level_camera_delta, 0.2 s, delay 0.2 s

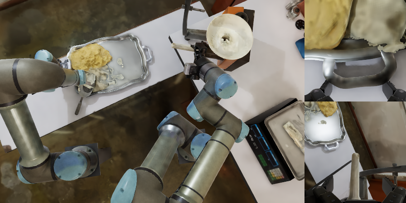R 230 966 375, -22 72 66, 9 -65 75, 87. L -458 1394 393, 0 100 -1, 17 -1 -99, 87. Camera 1407, 6 98 17, 100 -6 0

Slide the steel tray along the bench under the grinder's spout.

R500500500500500500501 L524500517500503500499
